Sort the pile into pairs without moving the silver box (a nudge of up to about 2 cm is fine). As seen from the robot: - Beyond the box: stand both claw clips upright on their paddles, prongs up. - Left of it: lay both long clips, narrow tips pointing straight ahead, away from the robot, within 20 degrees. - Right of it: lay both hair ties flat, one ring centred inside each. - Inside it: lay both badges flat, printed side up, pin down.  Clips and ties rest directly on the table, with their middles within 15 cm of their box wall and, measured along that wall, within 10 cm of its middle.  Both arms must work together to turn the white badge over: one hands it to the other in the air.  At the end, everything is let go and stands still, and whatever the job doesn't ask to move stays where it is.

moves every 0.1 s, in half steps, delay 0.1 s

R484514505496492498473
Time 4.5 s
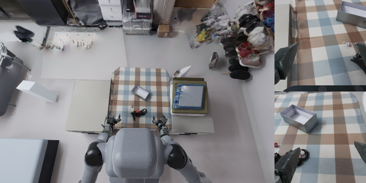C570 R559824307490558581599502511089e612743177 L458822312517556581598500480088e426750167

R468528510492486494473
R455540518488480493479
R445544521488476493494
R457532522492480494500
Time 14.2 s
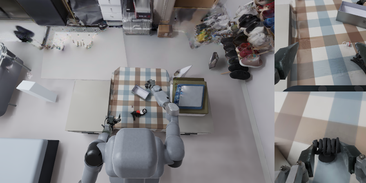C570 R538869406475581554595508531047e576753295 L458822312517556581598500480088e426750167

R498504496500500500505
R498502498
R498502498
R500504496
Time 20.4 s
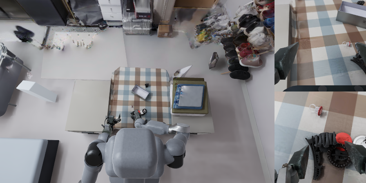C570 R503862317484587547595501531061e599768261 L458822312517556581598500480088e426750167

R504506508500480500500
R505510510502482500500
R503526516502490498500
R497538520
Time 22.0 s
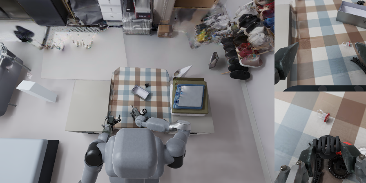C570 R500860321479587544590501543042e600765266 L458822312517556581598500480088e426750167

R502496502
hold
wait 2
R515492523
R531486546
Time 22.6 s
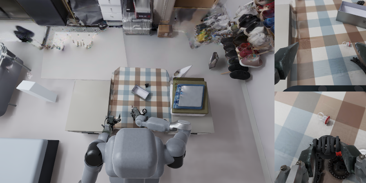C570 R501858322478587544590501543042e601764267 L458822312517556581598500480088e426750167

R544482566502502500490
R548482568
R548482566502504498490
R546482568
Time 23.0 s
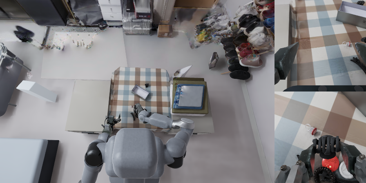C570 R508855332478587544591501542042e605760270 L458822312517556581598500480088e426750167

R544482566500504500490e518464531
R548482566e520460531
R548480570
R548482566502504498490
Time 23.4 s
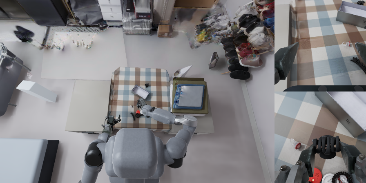C570 R516852345479587545591501541042e608754274 L458822312517556581598500480088e426750167

R548482566
R546482566e511464525
R548482566500504500490e512460529
R550480567
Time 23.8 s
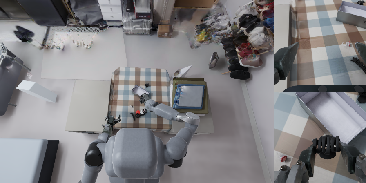C570 R524849356480587545592502539042e610748278 L458822312517556581598500480088e426750167

R548482566
R550484565502504498490
R550482567
R548480566e502462530
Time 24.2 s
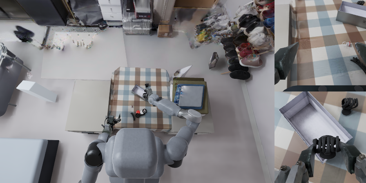C570 R532845368481587545593501537042e612743282 L458822312517556581598500480088e426750167

R548480568500504498490e500458534
R550480567
R548492566502504498490
R545502564
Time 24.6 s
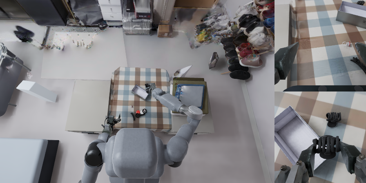C570 R540842381482587546593501536042e611737287 L458822312517556581598500480088e426750167

R545508562e482478529
R534532546500504500490e472490530
R528556533
R519574515498504498490
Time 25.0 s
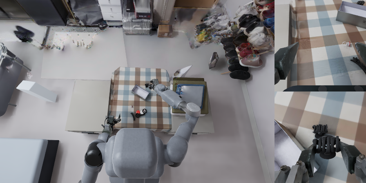C570 R547845392482586547594501534042e607735291 L458822312517556581598500480088e426750167

R512576505
R506568500
R504560494
R504550494500502498490
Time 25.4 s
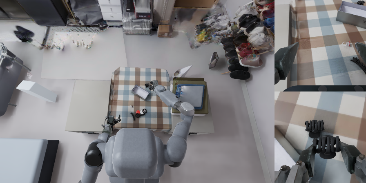C570 R549858394483587547595501532042e600740293 L458822312517556581598500480088e426750167

R502538496
R500532494
R502526496
R502524496
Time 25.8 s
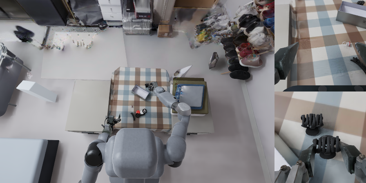C570 R549864394484587547595500531042e595744294 L458822312517556581598500480088e426750167

R502522496
R502520496
R502520496
R500520496
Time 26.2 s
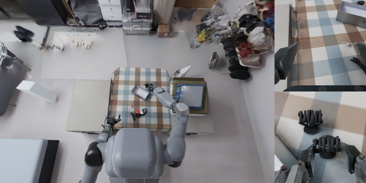C570 R549867394484587547595500531042e593745294 L458822312517556581598500480088e426750167

R500514496498500500515
R500508496498500500515
R502504498500500500513
R500502498500500500505
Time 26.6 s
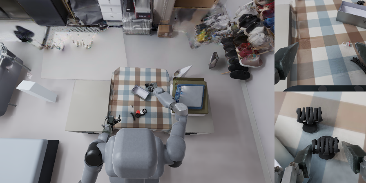C570 R549869394484587547595501531054e592746294 L458822312517556581598500480088e426750167

R500502496
R500504496
R500504496
R500504496
R500504496
R500504496
R500504496
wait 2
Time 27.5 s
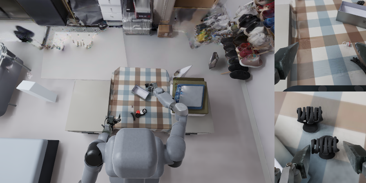C570 R549869393484587547595501531056e593746293 L458822312517556581598500480088e426750167

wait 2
R505472486
R509444474
R500418458500488500463
R487406447500478502463
R477440437500480502472
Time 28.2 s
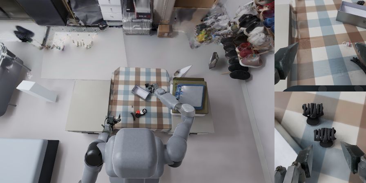C570 R550860386483588545594500535039e603741290 L458822312517556581598500480088e426750167

R470476433500488500490
R462500426500488500500
R473502445500492502500
R479506447498492500500
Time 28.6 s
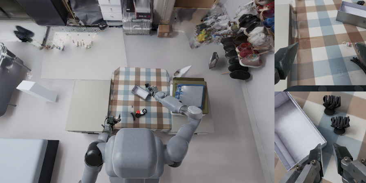C570 R545854374479587544590500544020e612737286 L458822312517556581598500480088e426750167

R475506441500490500500
R466508430500488500500
R477508445498492500500
R475506449498492500500
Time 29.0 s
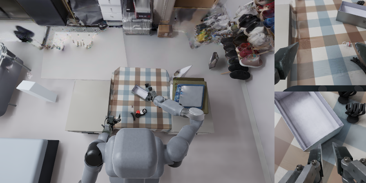C570 R540856363476588542587500549020e615737283 L458822312517556581598500480088e426750167

R475504443500490500500
R468508428498488500500
R477508445498492500500
R475506449500492500500
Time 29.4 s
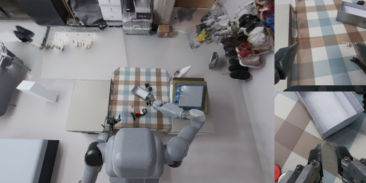C570 R535857352474588540584500555020e617737281 L458822312517556581598500480088e426750167

R475506441500490500500
R468510426498488500500
R477506447498492500500
R477506449498492502500
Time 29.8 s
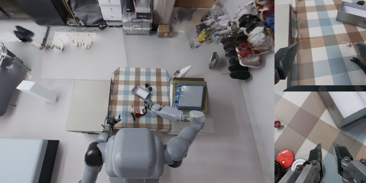C570 R530859341472588538580500560020e618738279 L458822312517556581598500480088e426750167

R475506443500490500500
R470510427498488500500
R475506445498492500500
R477506451500494500500
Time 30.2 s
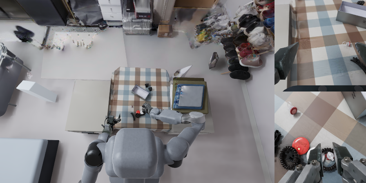C570 R525860330469588536576500565020e618740278 L458822312517556581598500480088e426750167

R475508451500494500500
R471510443498492502500
R476508455500494502500
R482506465500496500500
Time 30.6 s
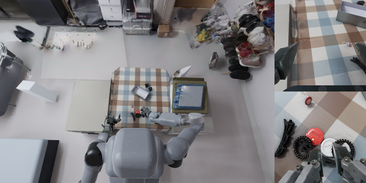C570 R521862321468588535573500568020e617742276 L458822312517556581598500480088e426750167

R489502477
R489506487498494500500
R492512492500494500500
R494514494
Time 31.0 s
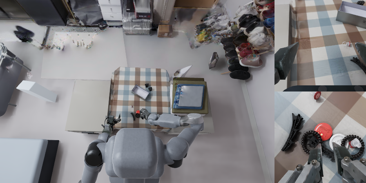C570 R519863316467588533571500570020e616743276 L458822312517556581598500480088e426750167

R494512494500496500500
R494512492500494500500
R494512494
R496512494500496500500
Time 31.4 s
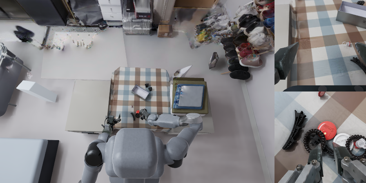C570 R518866315466588532569500572020e615744277 L458822312517556581598500480088e426750167

R496508496
hold
hold
hold
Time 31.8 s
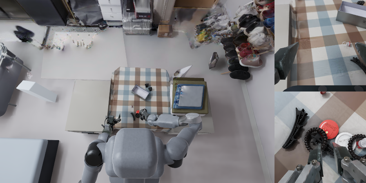C570 R517867315466589532568500573020e614745277 L458822312517556581598500480088e426750167

hold
R494512506
R487524513
R487532513
R489530511
R492522508
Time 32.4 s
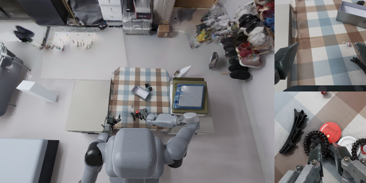C570 R515871317466588532568500573020e611747278 L458822312517556581598500480088e426750167

R494514504
R498504502500500500480
R500500500500500500480
R500500500500500500487
